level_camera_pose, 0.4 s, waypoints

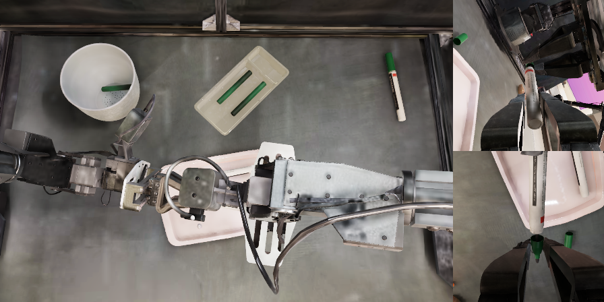R 69 574 55, 3 100 -1, 16 1 99, 9. L -25 578 71, 99 1 -17, -5 -94 -34, 13. Camera 703, 1 97 25, 100 -1 0
R517644264503600499516501599009 L494645268599501483495406466013

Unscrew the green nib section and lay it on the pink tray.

R518643264502600499516501599000 L495644268598500483495403475000
